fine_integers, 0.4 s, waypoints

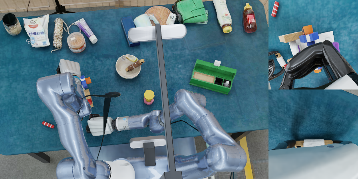R 268 199 13, 40 13 -91, -30 95 1, 83, tips -10 78 133, -22 146 146, -25 79 89, -39 79 74, -58 82 68. L 432 306 138, -7 15 -99, 100 0 -7, 33, tips 3 94 123, 24 121 145, 24 77 86, 39 75 74, 56 75 66. Camera -133 70 1474, 35 -3 -94, -8 -100 0
26771,19890,1347,-4109,26828,976,8345,-1007,7756,13335,-2179,14614,14580,-2476,7918,8889,-3906,7925,7379,-5751,8232,6799,43239,30564,13849,-21178,-21077,-819,3278,348,9424,12265,2393,12129,14455,2415,7722,8633,3945,7464,7417,5625,7546,6594

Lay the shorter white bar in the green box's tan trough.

26669,19910,1261,-4174,26794,869,3726,-1012,7717,13359,-2184,14568,14586,-2468,7918,8867,-3906,7925,7379,-5751,8232,6798,43244,30585,13869,-21174,-21077,-818,3932,329,9484,12188,2394,12108,14451,2411,7723,8624,3945,7464,7417,5625,7546,6594
